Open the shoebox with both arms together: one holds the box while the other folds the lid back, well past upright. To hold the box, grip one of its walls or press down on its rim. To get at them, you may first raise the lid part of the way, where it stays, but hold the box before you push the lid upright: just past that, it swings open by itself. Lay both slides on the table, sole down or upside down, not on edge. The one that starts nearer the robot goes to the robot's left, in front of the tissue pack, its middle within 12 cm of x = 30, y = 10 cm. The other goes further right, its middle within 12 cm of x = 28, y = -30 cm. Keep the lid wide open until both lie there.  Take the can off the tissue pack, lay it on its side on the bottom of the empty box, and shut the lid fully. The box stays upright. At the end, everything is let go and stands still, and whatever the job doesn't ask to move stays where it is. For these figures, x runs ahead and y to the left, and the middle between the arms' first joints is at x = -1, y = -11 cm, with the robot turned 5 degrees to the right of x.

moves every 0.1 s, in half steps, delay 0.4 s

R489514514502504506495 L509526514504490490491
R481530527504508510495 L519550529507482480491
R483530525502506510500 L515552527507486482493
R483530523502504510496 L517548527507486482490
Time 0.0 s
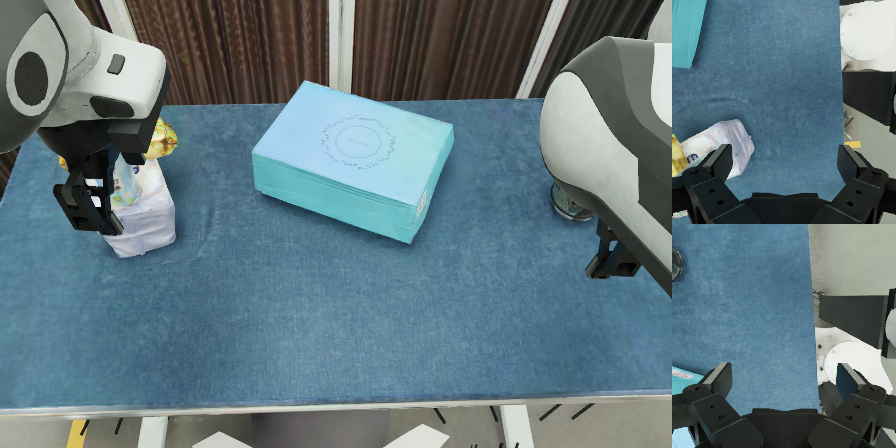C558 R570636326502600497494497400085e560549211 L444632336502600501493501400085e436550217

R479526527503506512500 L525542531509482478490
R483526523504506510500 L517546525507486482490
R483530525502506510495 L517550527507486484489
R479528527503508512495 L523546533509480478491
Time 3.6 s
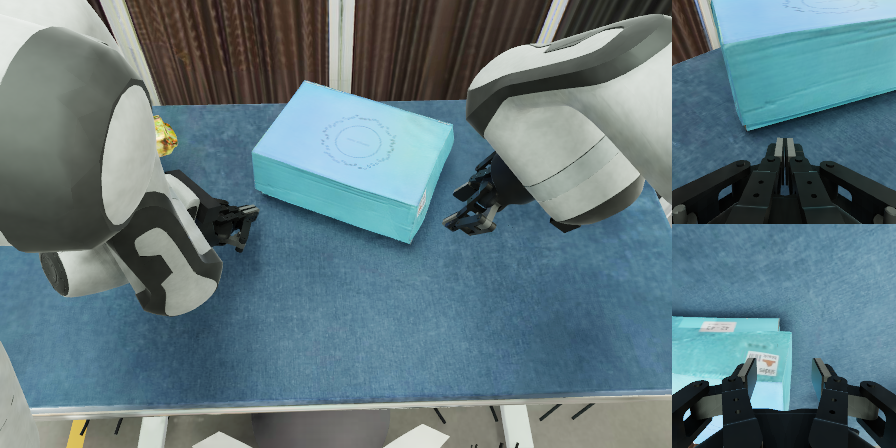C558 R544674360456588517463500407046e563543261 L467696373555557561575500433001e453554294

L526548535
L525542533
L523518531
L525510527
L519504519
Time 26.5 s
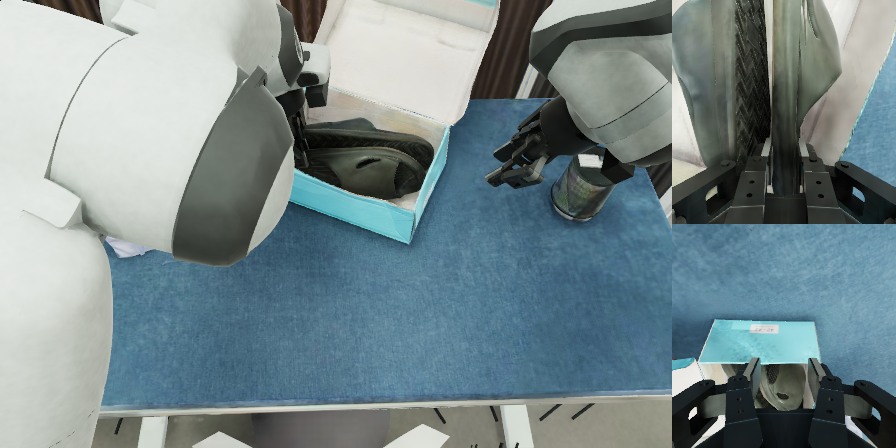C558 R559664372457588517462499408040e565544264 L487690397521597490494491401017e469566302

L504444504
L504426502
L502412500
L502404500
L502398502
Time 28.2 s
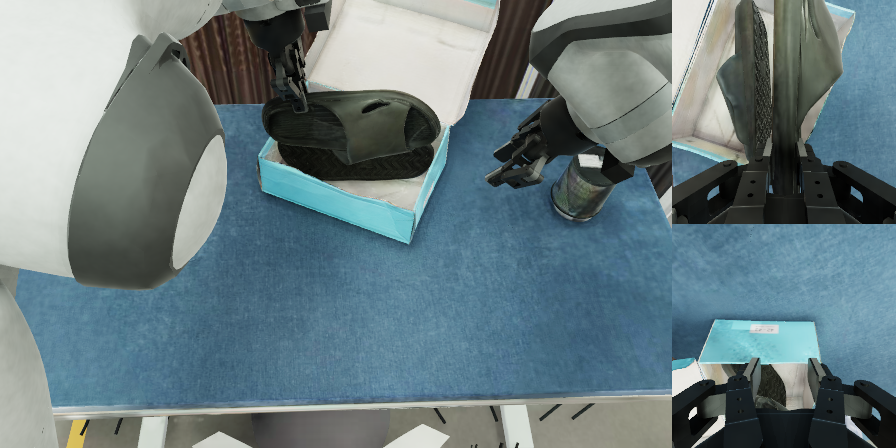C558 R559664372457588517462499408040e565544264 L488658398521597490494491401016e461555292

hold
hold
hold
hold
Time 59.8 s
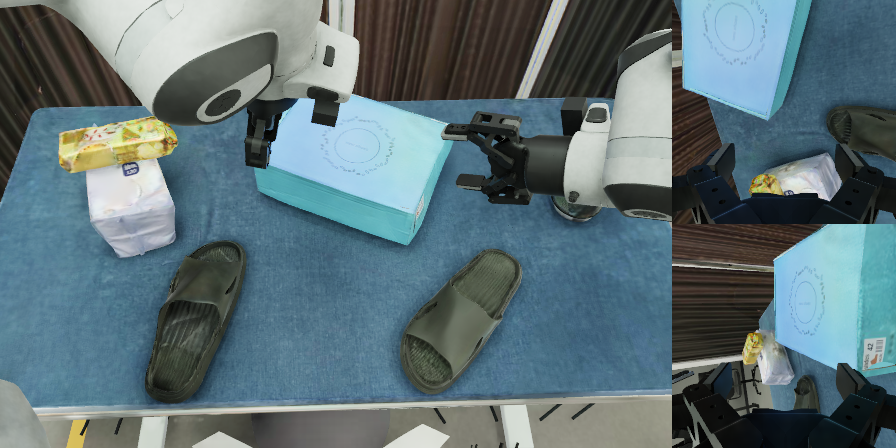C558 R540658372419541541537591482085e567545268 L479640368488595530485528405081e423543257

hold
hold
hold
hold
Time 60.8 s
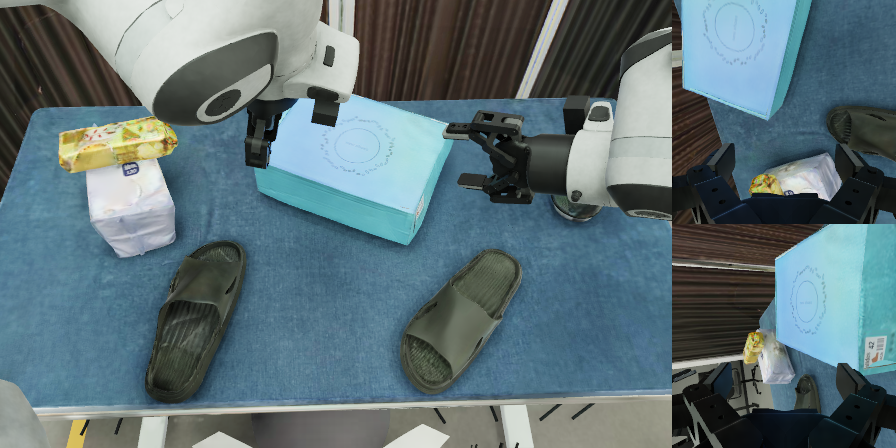C558 R540657372419541541537591482085e567545267 L479640368488595530485528405081e423543257

done
